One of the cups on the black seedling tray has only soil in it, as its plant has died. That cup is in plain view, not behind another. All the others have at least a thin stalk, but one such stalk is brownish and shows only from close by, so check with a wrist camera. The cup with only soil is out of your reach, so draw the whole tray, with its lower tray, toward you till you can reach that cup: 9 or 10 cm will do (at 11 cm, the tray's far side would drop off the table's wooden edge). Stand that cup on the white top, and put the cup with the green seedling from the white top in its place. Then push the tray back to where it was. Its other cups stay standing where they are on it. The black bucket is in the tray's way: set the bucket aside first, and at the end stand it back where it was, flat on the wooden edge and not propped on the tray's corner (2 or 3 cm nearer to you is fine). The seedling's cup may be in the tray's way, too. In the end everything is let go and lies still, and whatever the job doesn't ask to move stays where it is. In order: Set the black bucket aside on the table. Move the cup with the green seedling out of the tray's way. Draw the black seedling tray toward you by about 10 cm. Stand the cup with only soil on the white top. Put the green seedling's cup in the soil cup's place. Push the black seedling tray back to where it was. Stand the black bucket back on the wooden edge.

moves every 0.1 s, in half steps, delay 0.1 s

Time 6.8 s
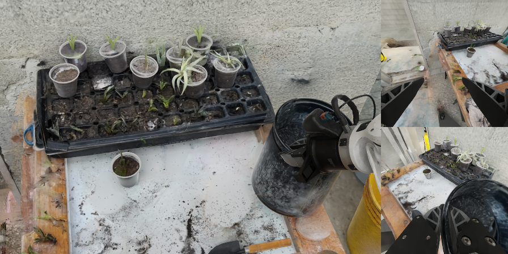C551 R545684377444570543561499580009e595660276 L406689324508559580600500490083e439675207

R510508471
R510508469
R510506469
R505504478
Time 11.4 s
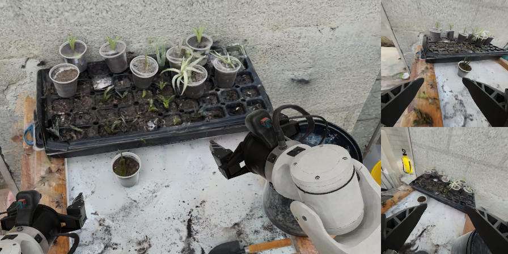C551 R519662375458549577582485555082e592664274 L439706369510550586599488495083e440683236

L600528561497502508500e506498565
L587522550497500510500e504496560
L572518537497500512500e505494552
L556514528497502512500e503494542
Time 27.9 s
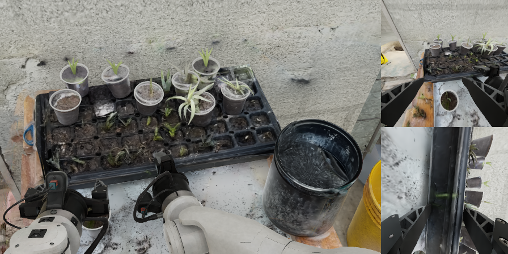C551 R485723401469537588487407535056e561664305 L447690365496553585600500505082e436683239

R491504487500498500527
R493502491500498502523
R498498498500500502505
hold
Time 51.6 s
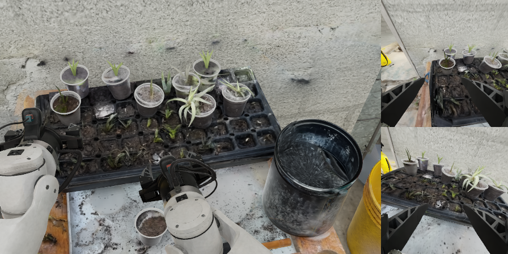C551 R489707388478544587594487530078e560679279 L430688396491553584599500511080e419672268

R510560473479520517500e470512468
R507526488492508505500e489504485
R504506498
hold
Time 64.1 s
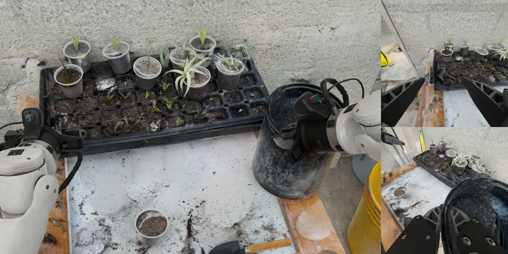C551 R543684389445571545563499578009e602595299 L430688396491553584599500511080e419672268

R499524514
R499532508
R500520504
R500514500
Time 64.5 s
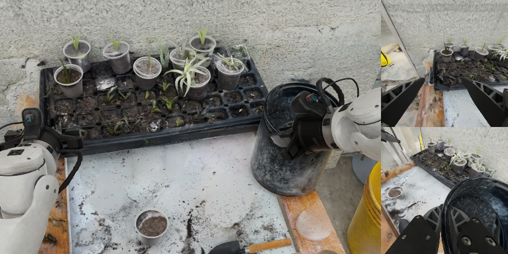C551 R543688392445571545563499578009e599596303 L430688396491553584599500511080e419672268

R500514498
R500512498498500500532
R502510496498500500532
R502508496498500500524
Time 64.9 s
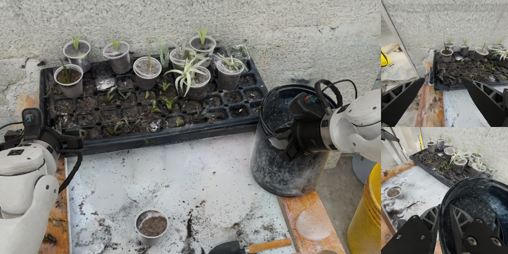C551 R542689393445570545563499578025e598597304 L430688396491553584599500511080e419672268

R502506494498500500505
R502506494
R502506494
R502506494
R502484496498502500510
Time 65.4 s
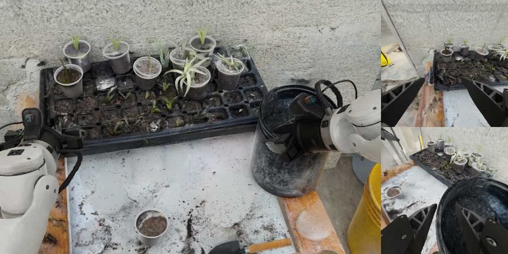C551 R542690393445570545563499578040e599596304 L430688396491553584599500511080e419672268

R500462496498502500510
R513432491502500502520
R527422480502498502516
R542422469502500500521
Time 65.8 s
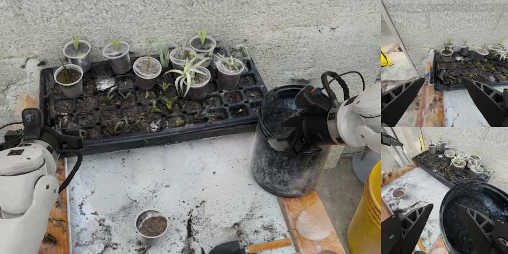C551 R545682390445571544563500578059e602595299 L430688396491553584599500511080e419672268

R547426463502500500513
R536442470502502502513
R525454482502502502507
R511474491
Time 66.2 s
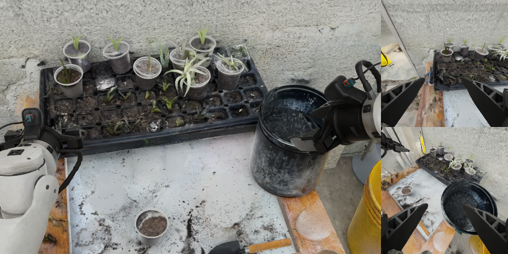C551 R553670383446572544563500577080e610597285 L430688396491553584599500511080e419672268

R502488498
hold
hold
hold
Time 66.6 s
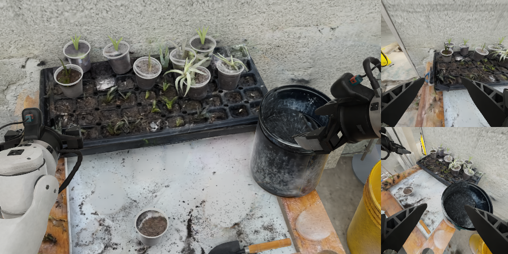C551 R554667383446571545564500577082e612599283 L430688396491553584599500511080e419672268

hold
hold
hold
hold
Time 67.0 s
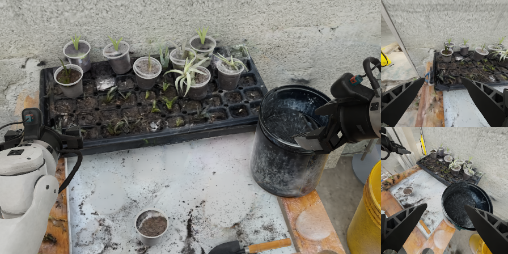C551 R554667383446571545564500577082e612599283 L430688396491553584599500511080e419672268

hold
hold
hold
hold
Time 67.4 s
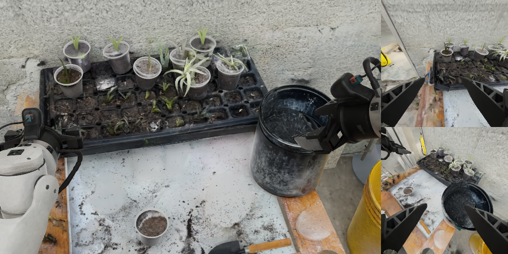C551 R554667383446571545564500577082e612599283 L430688396491553584599500511080e419672268

hold
hold
hold
hold
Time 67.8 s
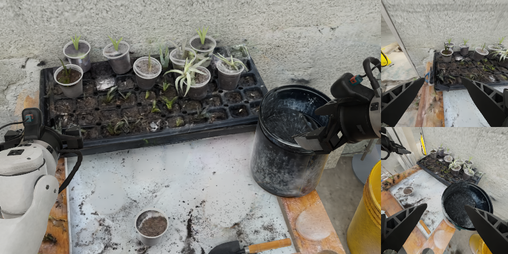C551 R554667383446571545564500577082e612599283 L430688396491553584599500511080e419672268

done
